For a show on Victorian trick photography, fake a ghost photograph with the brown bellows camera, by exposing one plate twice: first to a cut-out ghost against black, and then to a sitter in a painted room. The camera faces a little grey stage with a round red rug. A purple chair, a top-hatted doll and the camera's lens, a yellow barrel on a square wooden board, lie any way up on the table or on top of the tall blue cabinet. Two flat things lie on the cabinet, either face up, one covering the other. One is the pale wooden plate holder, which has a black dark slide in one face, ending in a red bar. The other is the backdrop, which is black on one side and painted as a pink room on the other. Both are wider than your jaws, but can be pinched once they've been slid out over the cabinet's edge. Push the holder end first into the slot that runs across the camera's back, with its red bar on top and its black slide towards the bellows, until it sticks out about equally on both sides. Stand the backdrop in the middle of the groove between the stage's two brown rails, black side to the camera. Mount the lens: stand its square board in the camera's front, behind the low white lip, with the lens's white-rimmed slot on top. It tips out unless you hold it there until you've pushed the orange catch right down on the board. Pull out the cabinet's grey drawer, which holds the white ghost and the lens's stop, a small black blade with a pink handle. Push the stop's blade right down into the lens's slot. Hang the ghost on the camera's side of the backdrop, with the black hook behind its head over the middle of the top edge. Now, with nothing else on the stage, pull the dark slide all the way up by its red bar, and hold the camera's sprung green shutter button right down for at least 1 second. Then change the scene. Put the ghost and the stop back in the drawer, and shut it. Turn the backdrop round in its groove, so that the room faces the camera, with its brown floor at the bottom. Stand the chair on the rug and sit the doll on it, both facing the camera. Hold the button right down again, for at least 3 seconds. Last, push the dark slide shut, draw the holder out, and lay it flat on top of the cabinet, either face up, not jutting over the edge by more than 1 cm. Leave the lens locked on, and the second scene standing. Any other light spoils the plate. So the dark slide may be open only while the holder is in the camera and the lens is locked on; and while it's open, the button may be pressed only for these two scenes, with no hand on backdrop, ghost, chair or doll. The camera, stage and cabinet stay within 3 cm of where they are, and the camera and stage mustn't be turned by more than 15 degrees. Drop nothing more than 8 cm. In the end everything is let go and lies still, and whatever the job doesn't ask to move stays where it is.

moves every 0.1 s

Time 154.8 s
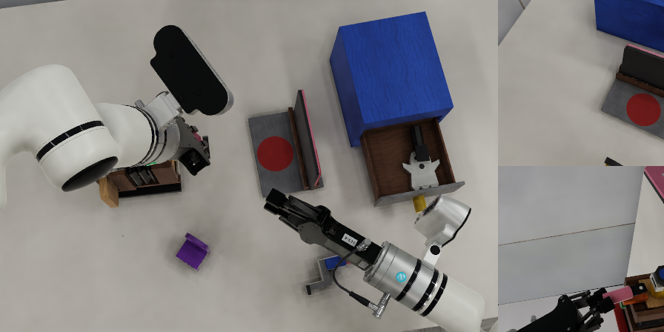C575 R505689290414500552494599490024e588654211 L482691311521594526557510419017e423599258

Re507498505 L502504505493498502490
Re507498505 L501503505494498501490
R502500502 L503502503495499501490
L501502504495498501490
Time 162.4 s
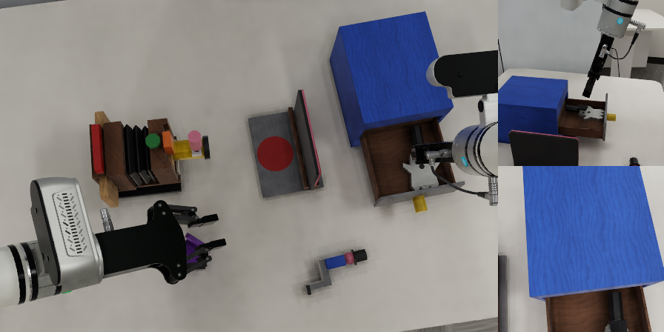C575 R561702310498596528599499511033e603592272 L489679279583549526530500404024e399629210

hold
hold
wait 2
R498514505
R498529509
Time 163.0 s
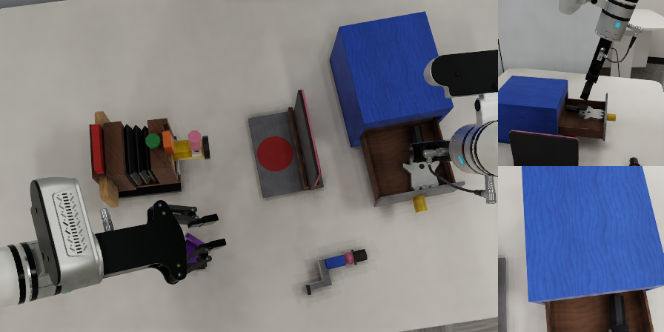C575 R561706312498596528599499511033e603595272 L489679279583549526530500404024e399629210

R499527504e500531498
R498522502e502530495
R501523503
R501519501
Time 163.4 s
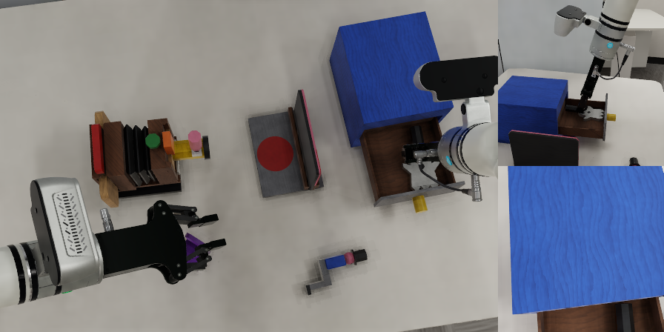C575 R561715314498596528599499511033e602605271 L489679279583549526530500404024e399629210

R498512501
R500506500499500500473
R501502500499500500473e502506497
R501501500500501500483e503505497
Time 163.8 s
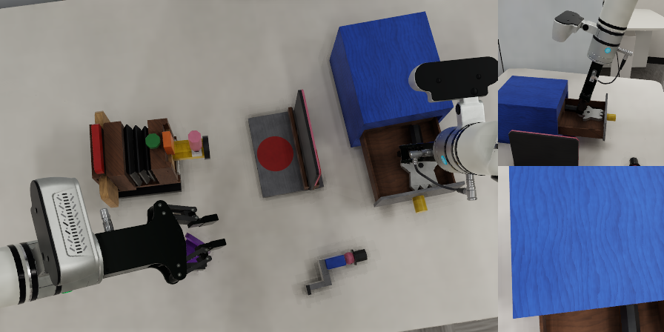C575 R560716314497596527599500512018e601607271 L489679279583549526530500404024e399629210

R502502499500501500489
R502501498499500500489
R501500499500500500489
R501498501
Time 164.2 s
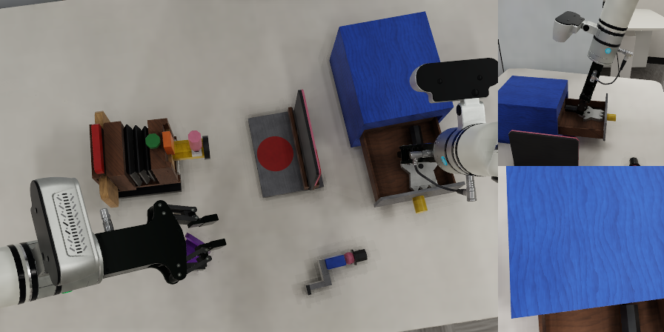C575 R560717314497596527599500511018e601607271 L489679279583549526530500404024e399629210

R501495503
R500490504492500498490
R499485503485500497490
R496482504482502498490e474495515
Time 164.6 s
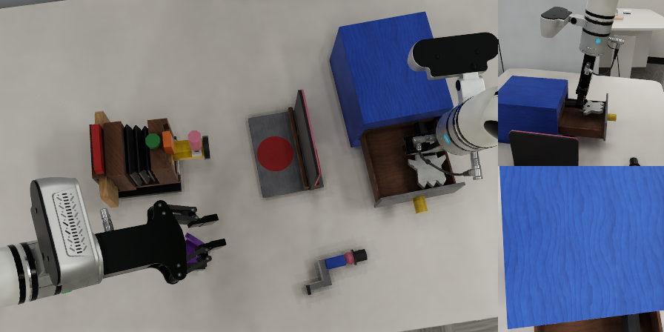C575 R561712315501599514599497513018e596605274 L489679279583549526530500404024e399629210

R495483501482501498490e468503514
R496490498487502499490
R494495498493501500490
R497499496
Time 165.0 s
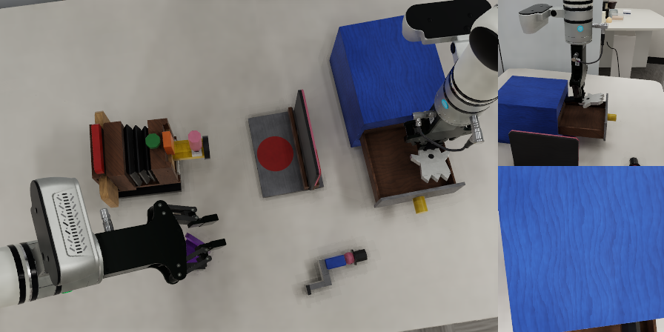C575 R561709315503600498599497512018e588605278 L489679279583549526530500404024e399629210

R497499495
R499499495
R502499498
R502488497
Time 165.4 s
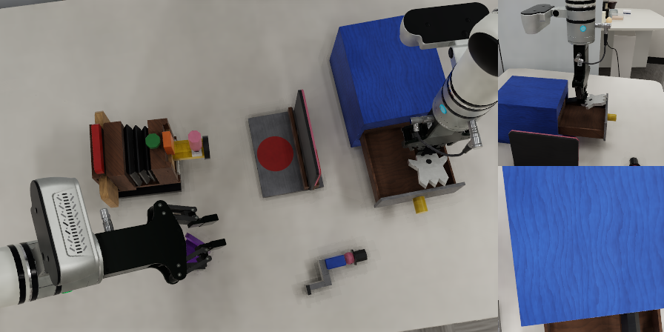C575 R560708312503600498599498512018e589605277 L489679279583549526530500404024e399629210

R502477496
R502482500
R501493502
hold
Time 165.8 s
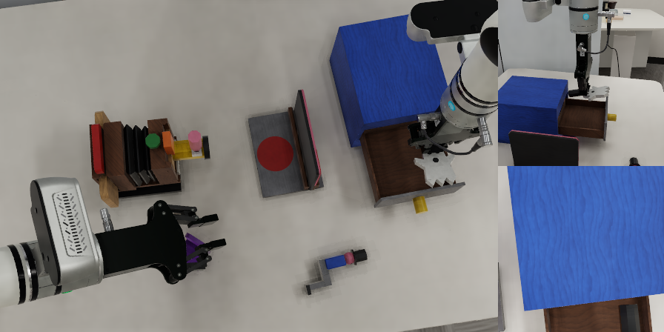C575 R561703312503600498599497512018e592601277 L489679279583549526530500404024e399629209

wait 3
R487494494504496505490 L487493496
R474489487508491511490 L475486492
R484491491506493508490 L480491494
R488493494506494507490 L492499499492496498500
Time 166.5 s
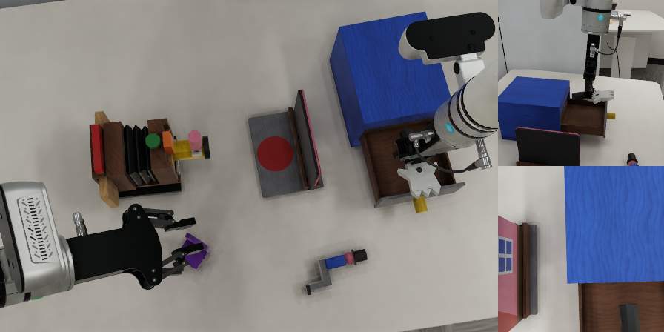C575 R553700308492600505597507521018e599599273 L483676277584548526531497405024e397626207

R477491491508491510490 L498501504486493495500
R470491487509489513490 L499504507484493494514
R472492490509489513490e522509483 L502505508484493493514
R472494491508489513490e520514483 L506506509484493493510
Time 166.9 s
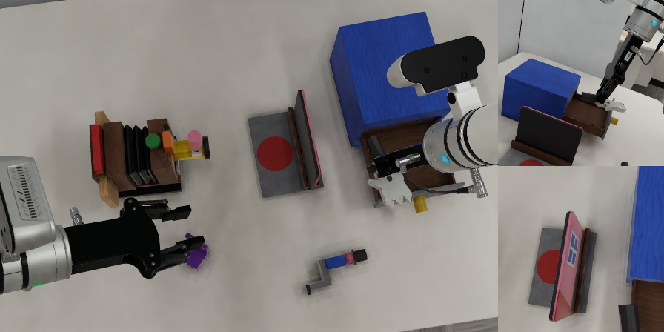C575 R541696303473595514590520538018e607600268 L483677280585546525540473412036e398627210

R472497490508489513490 L508506510484493493500
R472498490508489514490 L509507511484493493500
R471498492508489514490 L509508512484493493500e512513513
R472499493507490514490 L510508512484493493500e513513513
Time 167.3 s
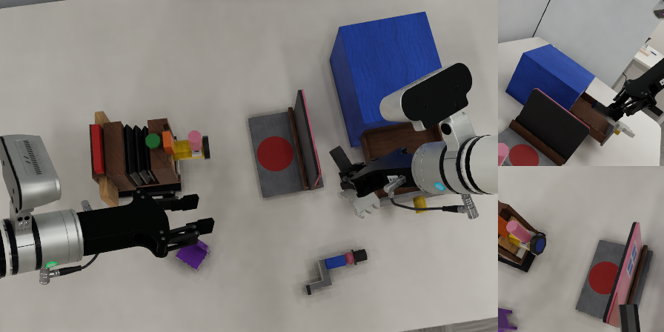C575 R530695300452586518577531556018e613606262 L485681285587544524546449427037e401630216

R470498492506489514490 L511508512484493492500
R471499492506490514490 L511508511484493492500
R471499493506490515490 L510508510484493493500
R473499492505490515490 L507504505491496496500
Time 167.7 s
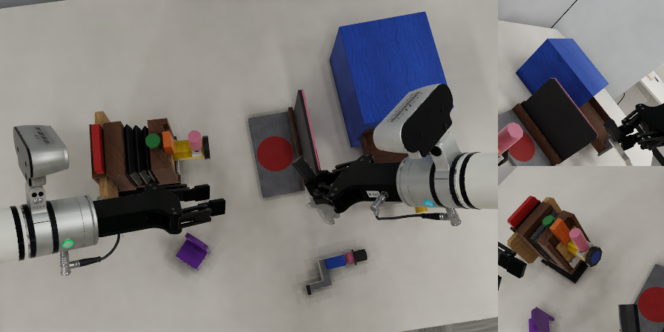C575 R518695297434573517558537572018e614615256 L488684290589540524546430445037e405633221

R473499492504491515490 L503501501
R473499490504490515490
R474500487503490515490
R483500490500495510490
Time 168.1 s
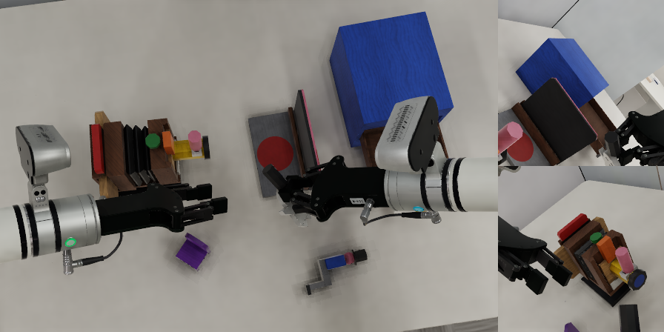C575 R509694294419558511540540582018e611629249 L488684290589539524546430446037e406633221

R485499490500495508490
R485497494504493509490
R485498492502493509490
R490499493500496505490
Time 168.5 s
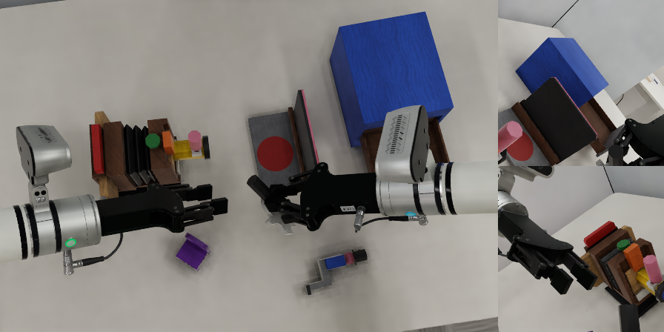C575 R505694291413549505528540587018e606636247 L489684290589540524546430446037e406633221

R492498495501497504490
R492497496502496505490e490511496
R492498495501496505490
R492499494501496505490
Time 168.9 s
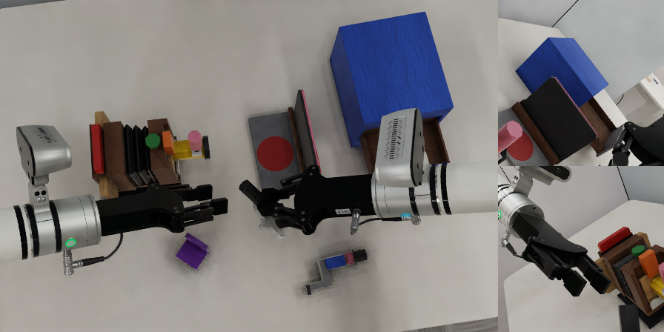C575 R502693290410544502521539589018e603639246 L489684290589540524546430446037e406633221

R493498495501497504490
R493497496501497504490
R494497497501497504490
R496498499
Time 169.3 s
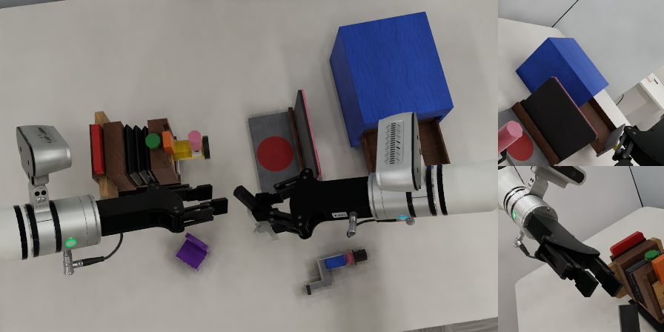C575 R500693288408539499516539591018e601641246 L489684290589540524546430446037e406633221

R497498499
R499499500
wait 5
L508503502
L514505504499500499500
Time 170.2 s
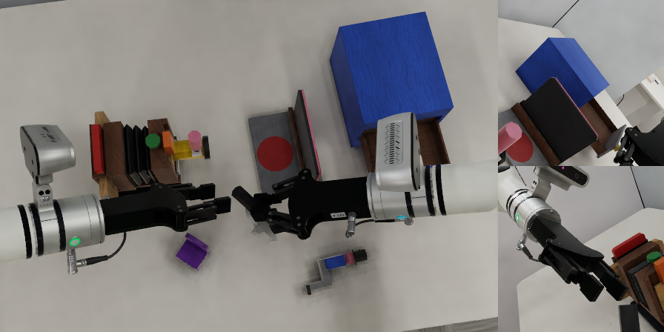C575 R500692288408539499515539591018e600641246 L490685290589539524546429446037e406634222

L515506503
L511505503
L508504502
L507503502
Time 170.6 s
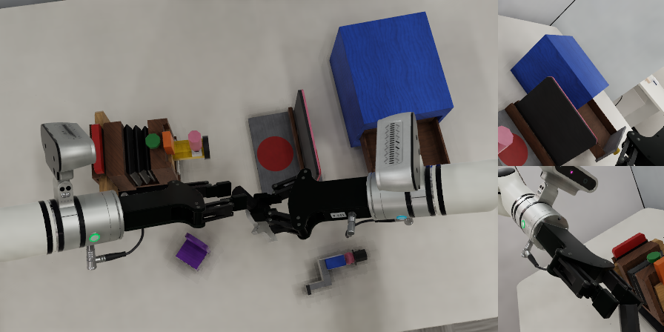C575 R500692288408539499515539591018e600641246 L495687291589539523545429446037e409636224

L506503501
L506503501
L506503502
L506503502
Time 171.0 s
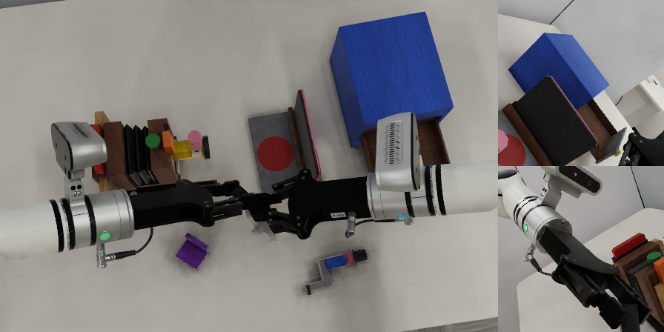C575 R500692288408539499515539591018e600641246 L497688292589539523545429446037e410637224

L504502501
L502501500500500500463
L500501500500500500463
L500501500500500500475
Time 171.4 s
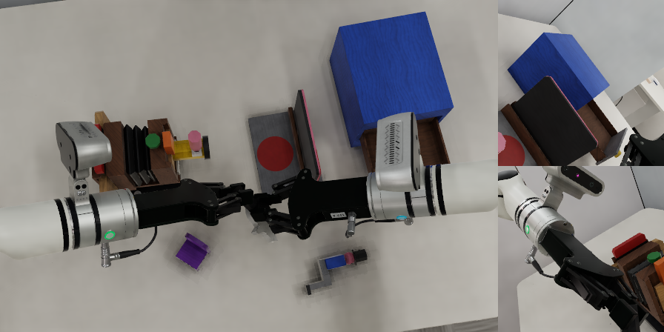C575 R500692288408539499515539591018e600641246 L498688292589539524545429446015e411637225

L500500500500501500486
L499500500500501500486
L499500500500500500486
hold
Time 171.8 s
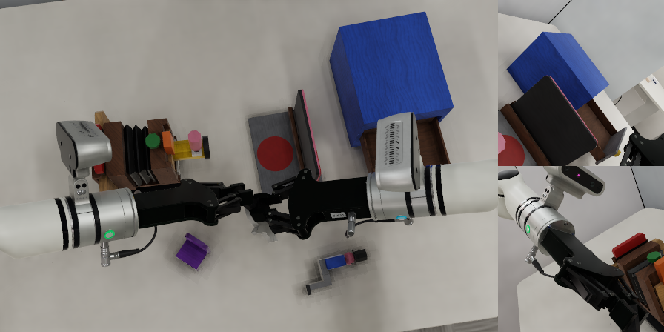C575 R500692288408539499515539591018e600641246 L498688292589539523545429446015e411637225

hold
hold
hold
R500500500500500500514
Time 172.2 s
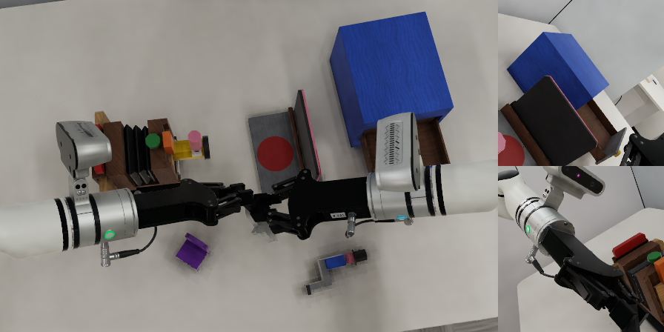C575 R500692288408539499515539591018e600641246 L498688292589539523545429446015e411637225

R500500500500500500514
R500500500500500500511
hold
hold
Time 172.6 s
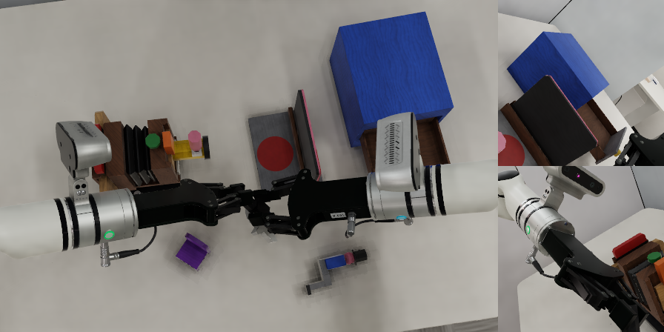C575 R500692288408539499515539591030e601641246 L498688292589539523545429446015e411637225

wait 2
R511495500
R523490501
R534493504498503499500
R537497505496506498500
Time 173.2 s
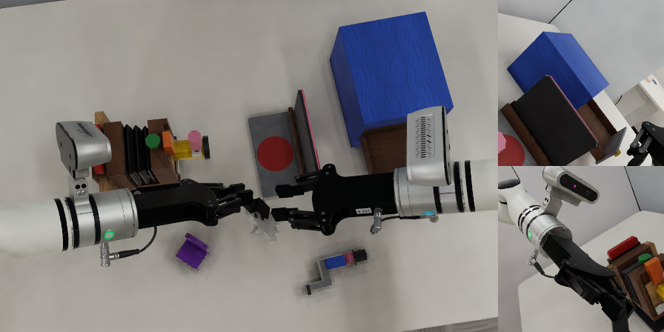C575 R509689289408539500517541590030e605639244 L498688292589539523545429446015e411637225

R539498506495507498500
R527499504496505499500e509498488
R527500504496505499500e506500489 L504499505502499504490
R531502503495506499500 L508498511505498508490
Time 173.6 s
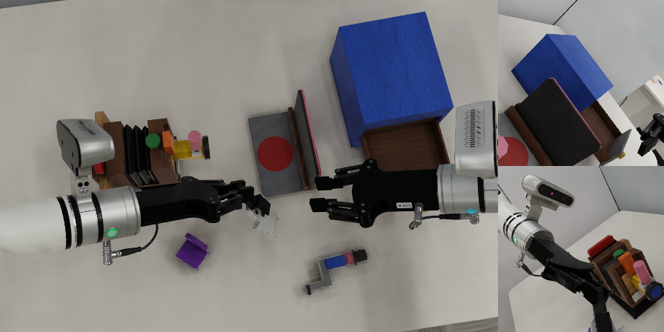C575 R521688292408540506525545585030e610637240 L499688294587541525548431446015e410636225

R538502507494508499500 L511497512507498510490
R526501505496505499500 L506499508505498507490
R526501505496505499500 L505499508505499507490
R531501506494507500500 L506500511505498510490
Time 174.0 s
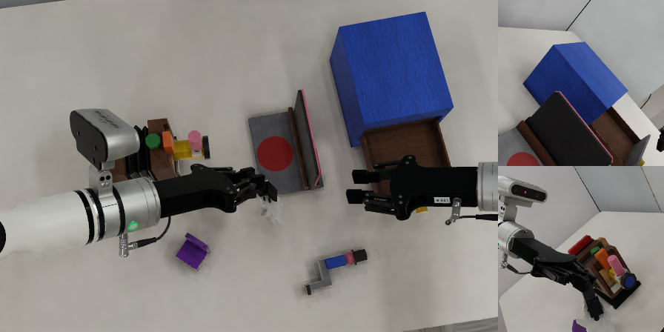C575 R532688295409541511533551580030e613635237 L502688298581549531558440444015e408632229

R538503509493509499500 L510497513507498511490
R526502505496505499500 L506497510506499508490
R526501506496505499500e502500496 L506498510506500508490
R531501507495507499500e502500496 L507500512506499509490e504470529
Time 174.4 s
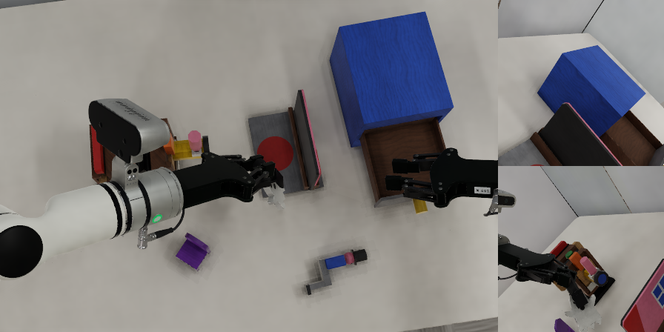C575 R544688299411543517540555573030e615633236 L505688302574557537566451444015e407623237

R536505506493508499500 L510496514508499511490e508470531
R525504503495505499500 L507495511507500508490
R525501506496506499500 L509497510508502509490
R530499507495507499500 L510501511506500510490
